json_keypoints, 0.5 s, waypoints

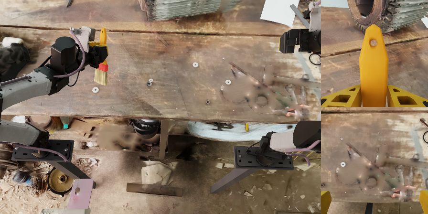R 275 -440 312, 48 1 -88, 3 -100 0, 94. L 344 199 171, 77 -52 -36, -45 -85 27, 24. Camera -253 -15 1011, 40 0 -92, 3 -100 2
{"right": {"points": [217.6, -441.5, 416.9, 273.3, -382.8, 311.5, 277.2, -496.8, 311.8]}, "left": {"points": [251.0, 261.4, 213.4, 334.0, 180.0, 176.5, 353.8, 217.3, 164.7]}}

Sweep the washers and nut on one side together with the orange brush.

{"right": {"points": [217.7, -441.5, 417.0, 273.5, -382.8, 311.7, 277.3, -496.8, 312.0]}, "left": {"points": [243.3, 266.1, 211.6, 327.9, 189.3, 173.4, 338.1, 205.7, 168.3]}}
